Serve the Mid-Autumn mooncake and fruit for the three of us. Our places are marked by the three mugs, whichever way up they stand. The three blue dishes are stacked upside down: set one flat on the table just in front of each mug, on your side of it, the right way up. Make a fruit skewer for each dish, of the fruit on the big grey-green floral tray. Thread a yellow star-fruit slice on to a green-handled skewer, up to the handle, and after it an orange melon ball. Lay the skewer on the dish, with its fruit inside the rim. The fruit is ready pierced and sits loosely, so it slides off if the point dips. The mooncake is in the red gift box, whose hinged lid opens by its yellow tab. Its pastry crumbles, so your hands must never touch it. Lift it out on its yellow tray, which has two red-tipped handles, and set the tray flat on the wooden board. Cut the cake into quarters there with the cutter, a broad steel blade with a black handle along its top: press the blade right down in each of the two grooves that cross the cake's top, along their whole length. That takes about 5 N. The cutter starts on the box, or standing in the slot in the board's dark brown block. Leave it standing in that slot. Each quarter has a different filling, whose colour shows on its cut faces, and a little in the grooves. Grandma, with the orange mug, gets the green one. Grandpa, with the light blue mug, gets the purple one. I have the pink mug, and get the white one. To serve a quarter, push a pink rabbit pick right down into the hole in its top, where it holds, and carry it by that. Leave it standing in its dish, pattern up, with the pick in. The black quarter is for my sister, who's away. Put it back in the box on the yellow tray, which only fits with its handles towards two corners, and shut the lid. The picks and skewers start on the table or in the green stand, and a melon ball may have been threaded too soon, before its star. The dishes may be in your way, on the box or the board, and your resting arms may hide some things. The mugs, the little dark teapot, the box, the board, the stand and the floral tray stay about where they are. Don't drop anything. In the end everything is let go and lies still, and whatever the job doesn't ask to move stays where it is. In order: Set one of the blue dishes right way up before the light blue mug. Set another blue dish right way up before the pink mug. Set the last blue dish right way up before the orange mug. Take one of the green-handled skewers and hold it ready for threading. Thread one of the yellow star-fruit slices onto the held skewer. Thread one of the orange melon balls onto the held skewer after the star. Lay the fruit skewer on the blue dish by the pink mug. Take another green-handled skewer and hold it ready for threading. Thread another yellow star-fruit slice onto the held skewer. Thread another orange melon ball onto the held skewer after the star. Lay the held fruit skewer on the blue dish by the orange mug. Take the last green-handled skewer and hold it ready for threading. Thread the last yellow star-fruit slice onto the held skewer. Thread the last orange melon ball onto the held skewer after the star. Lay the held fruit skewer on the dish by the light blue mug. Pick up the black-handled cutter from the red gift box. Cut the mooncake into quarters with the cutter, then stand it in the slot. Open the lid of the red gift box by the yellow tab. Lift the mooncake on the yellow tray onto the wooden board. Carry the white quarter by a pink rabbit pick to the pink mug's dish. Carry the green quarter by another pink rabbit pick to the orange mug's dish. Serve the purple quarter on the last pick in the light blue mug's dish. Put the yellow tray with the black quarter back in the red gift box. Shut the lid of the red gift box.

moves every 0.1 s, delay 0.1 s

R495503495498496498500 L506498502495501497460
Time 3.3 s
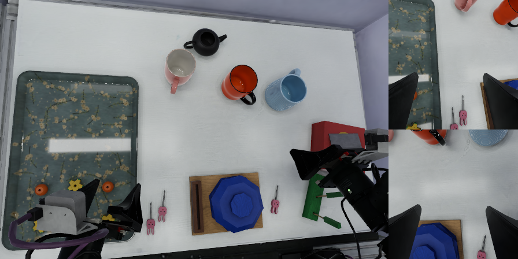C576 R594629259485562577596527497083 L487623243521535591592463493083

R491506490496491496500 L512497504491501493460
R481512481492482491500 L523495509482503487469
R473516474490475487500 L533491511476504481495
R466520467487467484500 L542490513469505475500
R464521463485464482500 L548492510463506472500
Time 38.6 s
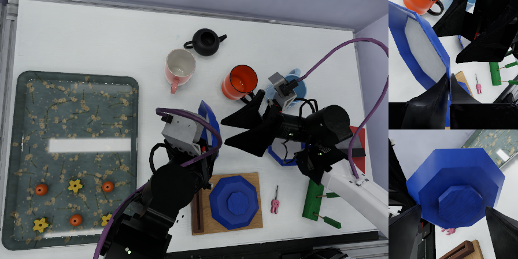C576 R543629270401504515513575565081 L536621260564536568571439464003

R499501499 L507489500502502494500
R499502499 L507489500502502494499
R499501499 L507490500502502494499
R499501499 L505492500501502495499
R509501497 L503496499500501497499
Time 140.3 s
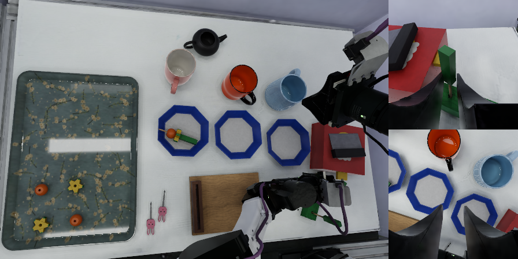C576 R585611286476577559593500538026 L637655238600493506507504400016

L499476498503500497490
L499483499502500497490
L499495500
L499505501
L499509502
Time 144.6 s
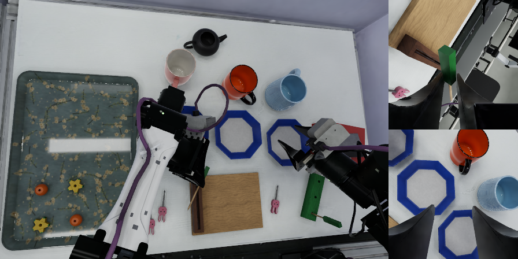C576 R580629267448550569562467571047 L536651240573557463554418481016

R461501479543460498500 L501484488492500496490
R461500477544459498500 L501485488492500496490
R461501474544459498500 L501486490493500497490
R462501470545458499500 L501489492494500498490
R463501468545458499500 L500492495496500499490
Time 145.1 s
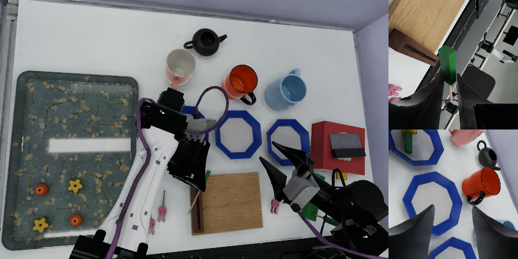C576 R571638258421526556528434570047 L537648238575552460551415484016

R465505466544458498500 L500496496
R467509463543459497500 L499499498
R470509461543460498500
R467508465539464499500
R464508468534468499500
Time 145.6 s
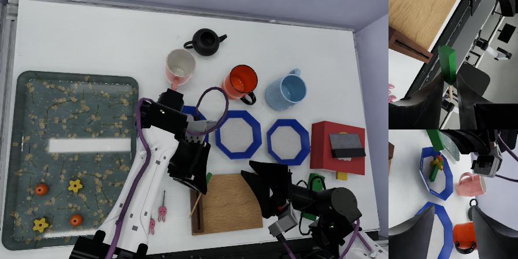C576 R560645247403512522498409542047 L537646237575551458550414487016

R463503476525478500500
R461498483517485501500
R472495491510491502500
R485498497505496501500
R495503499
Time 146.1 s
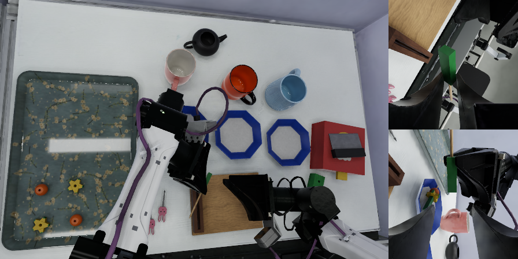C576 R549644241400508506493402520047 L537646237575551458550414487016

R497506499
R497506499
R497506499
R497506499
R497506499
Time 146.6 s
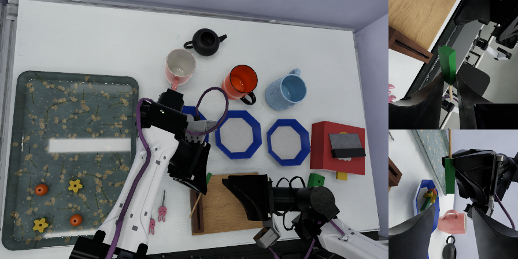C576 R549645241401509505493402520047 L537646237575551458550414487016

R498503499
hold
hold
hold
hold
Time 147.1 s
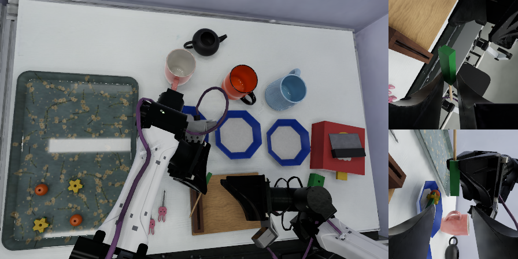C576 R548646240401509505492402520047 L537647237575551458550414486016

R493499500
R485499501
R480500501
R480502502
R483503503
R484503504
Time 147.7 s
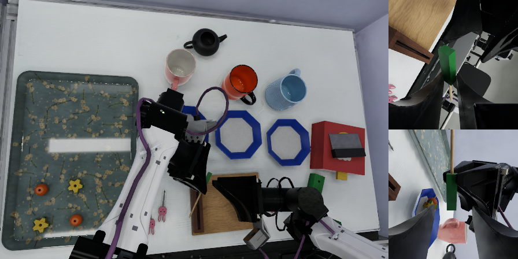C576 R541645240400509503492402519047 L537647237575551458550415486016

R490503504
R496502503498502500500
R500501503
hold
hold
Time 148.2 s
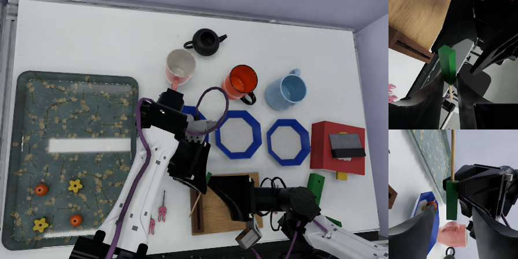C576 R538646241401509505492402518047 L537647237575551458550415486016

hold
hold
R501500500499501500460
R500500500499500500460
R500500500500500500465
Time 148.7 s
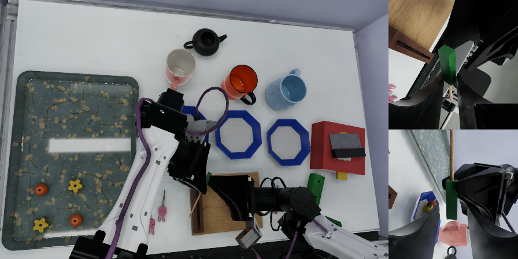C576 R538646241401509505492402520013 L537647237575551458550415486016

R500499500500500500487
R500499500500500500488
R500499500500500500488
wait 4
L500500500500500500540
L500500500500500500540
L500500500500499500537
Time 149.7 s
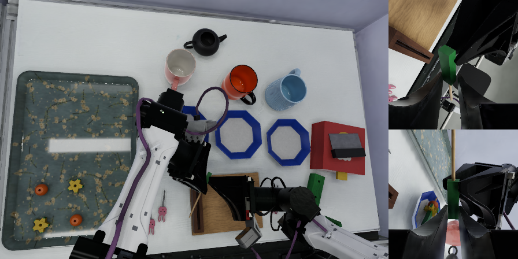C576 R538646241401509505492402520013 L536647237575551458550415486052

L500500500500499500505
hold
hold
hold
hold
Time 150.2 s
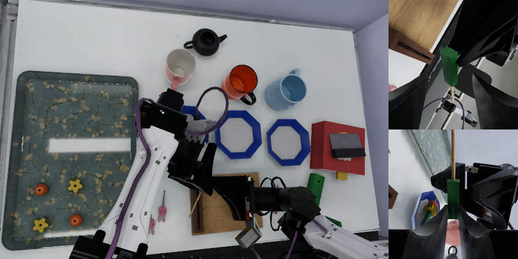C576 R538646241401509505492402520013 L537647237575551459550415486056

L493493503
L485488508
L466489511506497505500
L448492514513494509500
L432504509521489516500
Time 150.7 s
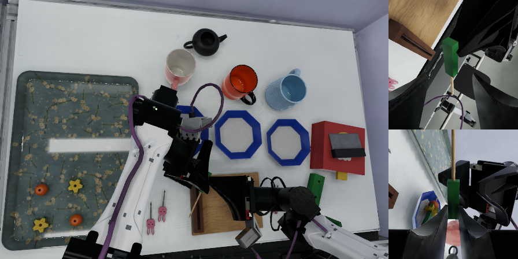C576 R538647241401510505492403521013 L530646240575555463554417486056

L423510503529487521500
R507498498498501501490 L421517503535485525500
R514496497495502502490 L421522510538484527500
R496495494482505504490 L419527516537483528500
R476497492471508506490 L417530520537482529500
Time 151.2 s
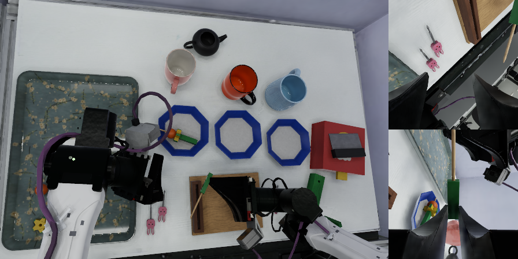C576 R539645240401508506494403524013 L500649236561579502577441476056

R455501493460512508490 L416528522537482530500
R441502494454515510490 L414525522538483531500
R441516500449519509490 L418519523537485530500
R445530505445522508490 L420516524536486529500
R452544506446523506490 L434510524530490525500
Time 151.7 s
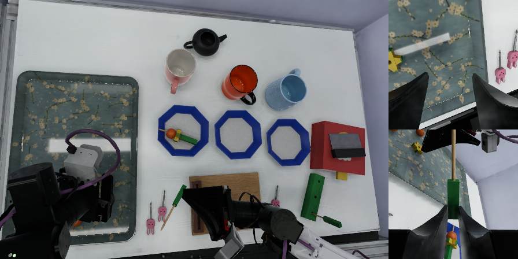C576 R517642234401503514507426566013 L472660235527585545596478484056

R456549506447523506490 L445505524525493521500
R467545506456521505490 L464498524518497516500
R475538506464518504490 L477495521513500511500
R488527506477513503490 L486494517508501508500
R495518506486509502490 L489494513506501506500
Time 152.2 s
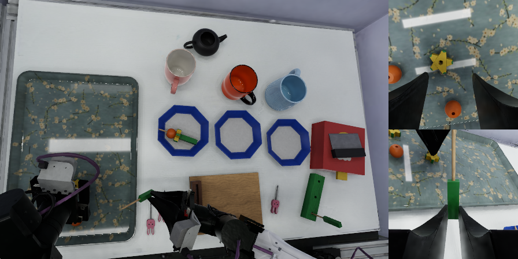C576 R502654233405510531526466591013 L460662238511579561599495489056

R500514505493505501490 L491496510505501505500
R500512503496503500490 L492497509504501505500
R500512502 L493497507503501504500
R500512502 L495499505502500502500
R499510501 L497500502
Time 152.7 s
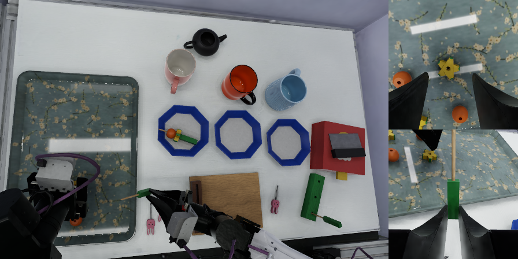C576 R503657234407512534530472591013 L458661240509576564599500487056

R499503501
R498497500
R498494500 L501502499
R499495500 L501502499
R499497500
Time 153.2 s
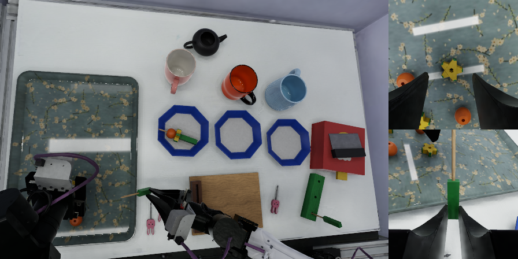C576 R503658234407512535531473591013 L458661241508576564599500488056

hold
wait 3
L501508499
L500517499
L500522499
L500521501
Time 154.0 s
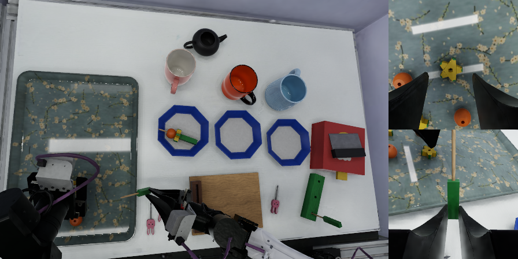C576 R502658235407511535531473591013 L458666239509578562599499488056

L499514505
L499510507503500501500
L499509507503500501500
L499509506503500501500
L500506504
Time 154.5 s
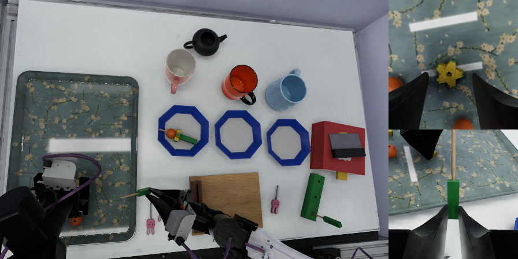C576 R502658235407511535531473591013 L458672239509578562599499488056

L500502504
L500498504
L500498504
L501499502
L501499502
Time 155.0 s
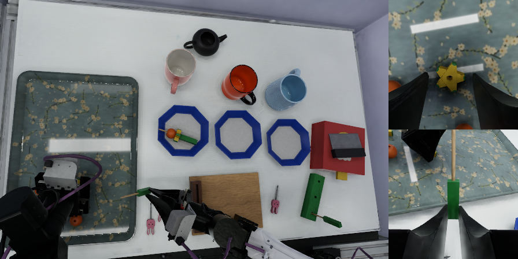C576 R502658235407511535531473591013 L457673240508577564599499488056

hold
hold
hold
hold
hold
L500500500500500500466
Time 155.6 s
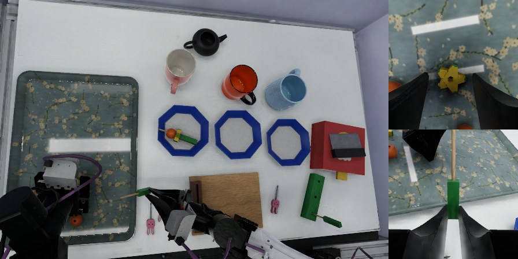C576 R502658235407511535531473591013 L457673240508576564599500488056

L500500500500500500466
L500500500500500500475
L500500499500500500489
L500500500500500500489
L500500500500500500489
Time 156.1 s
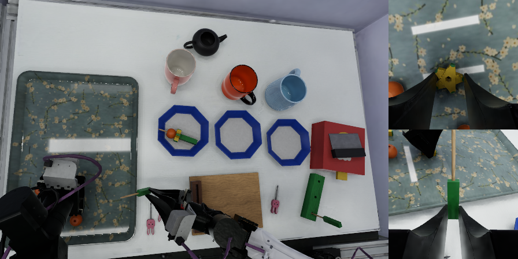C576 R502658235407511535531473591013 L457673240508576564599500488035

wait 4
L500490499
L500480499
L503465496497492497490
L505450496495486495490
L510452491491475491490
L516464482485467486490
L527467470485471477490
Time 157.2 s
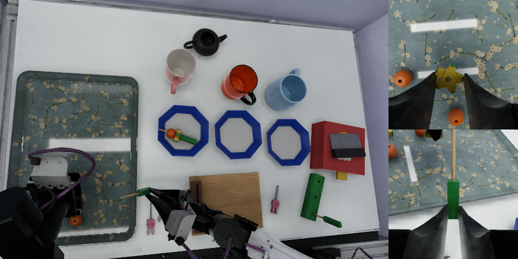C576 R502658235407511535531473591013 L460657241502577564600495504035

L535459465489477470490
L541446467501493468490
L548437471510509467490
L548441475514518468490
L550445478515524470490
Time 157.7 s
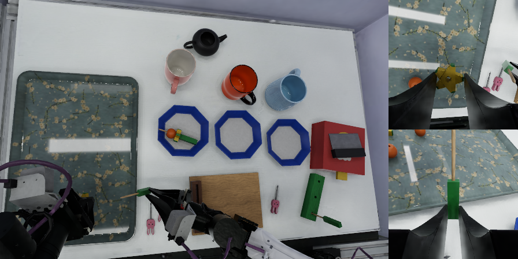C576 R502658234407511535531473591013 L471640232518572567592463515035

L547464484513523477490
L543479488511520483490
L531488492508514490490
L521495494504510493490
L512495498503506495490
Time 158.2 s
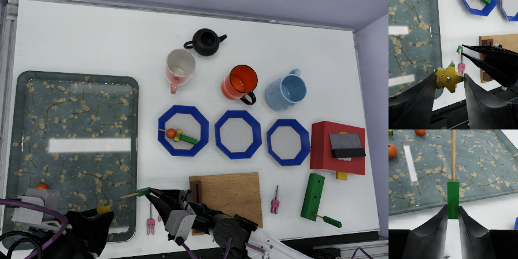C576 R502658234407511535531473591013 L482633228541559569584446495035

L508495500502505496490
L507495500502504497490
L506496500502504497490
L505495500502503498490
L504496500502503499490
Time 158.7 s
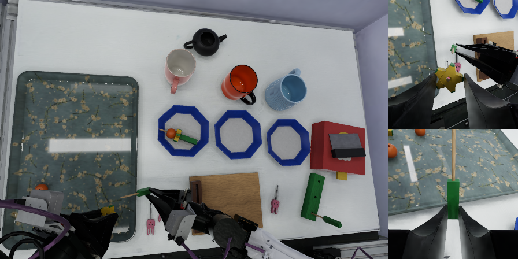C576 R502658234407511535531473591013 L483632228545557569582444493035

L502498500
hold
hold
hold
hold
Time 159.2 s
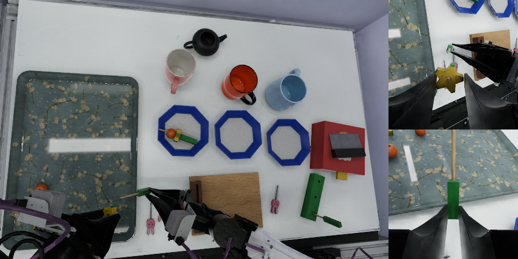C576 R502658234407511535531473591013 L484631228546556569582443491035

L500499508
L500499515
L500500521499500500490
L498500525498498500490
L497501521499496501490
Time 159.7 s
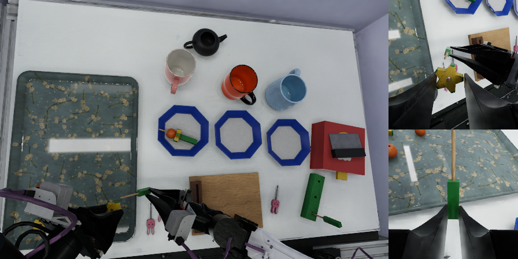C576 R502658234407511535531473591013 L486633232550556566581443487035

L498500515500495502490
L498501509501494502490
L498503505500494501490
L498506503499494501490
L498509502498494500490
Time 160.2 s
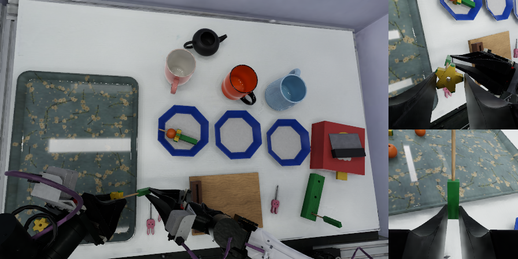C576 R502658234407511535531473591013 L487633236550555567581443486035

L497508502497495501490
L496506502498495501490
L495505501498495501490
L495505501498495500490
L496505501497495500490
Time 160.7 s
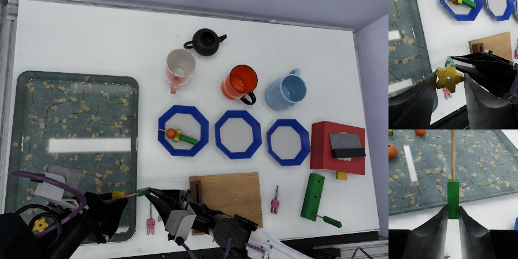C576 R502658234407511535531473591013 L487634236550555567581444486035

L496505500497495500490
L496504500498495501490
L497503500498497501490
L498502500
hold
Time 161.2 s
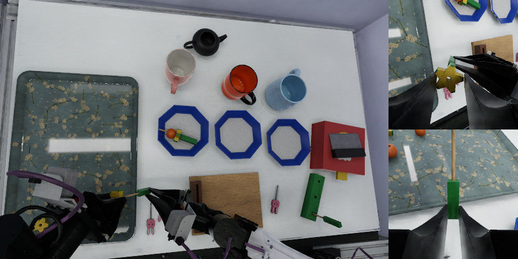C576 R502658234407511535531473591013 L486635236547557568582444491035

hold
hold
hold
L503502500
L505505500
L508510501
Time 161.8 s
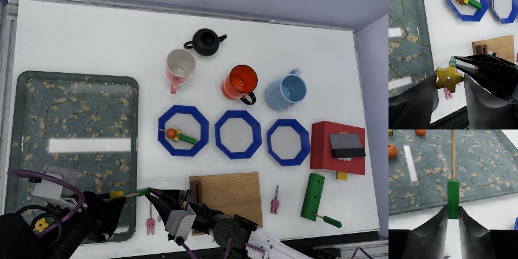C576 R502658234407511535531473591013 L487635236547558567582444491035

L509514501
L509516502
L510514503
L510514503503498499490
L510515504502498499490
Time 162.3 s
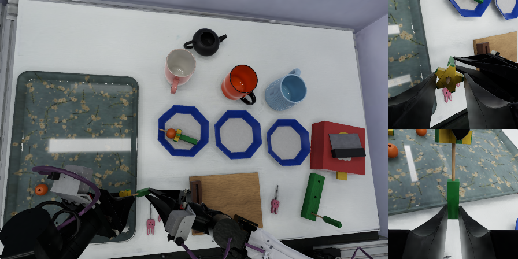C576 R502658234407511534530473591013 L491642236548559566582444490035

L510514504502498499490
L510514504
L507508504
L503503503502498500490
L500498503502498500490
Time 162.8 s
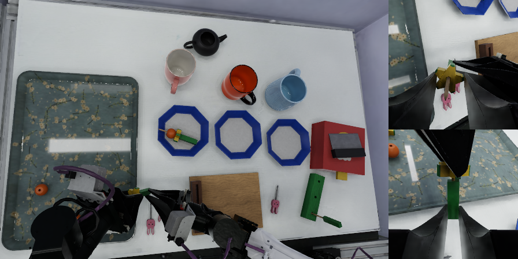C576 R502658234407512534530473591013 L495648236548558566582444491035

L499498503
L499498502
L499498502
L499498501
L499499501
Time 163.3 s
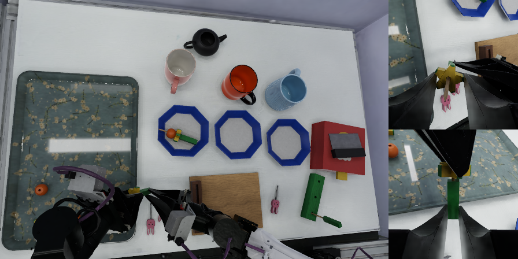C576 R502658234407512535530472591013 L495648236547558567582444491035

hold
hold
hold
L500500501500500500517
L500500501500500500517
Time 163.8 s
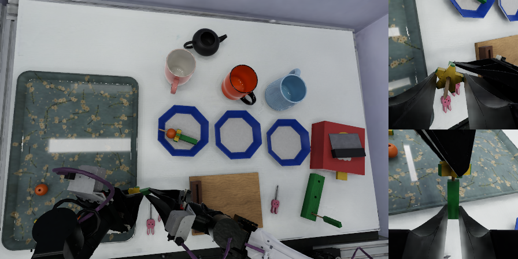C576 R502658234407512535531472591013 L495647236547557567582444491036

L500500500500500500514
L500500499
hold
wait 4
L494495491
L489488484
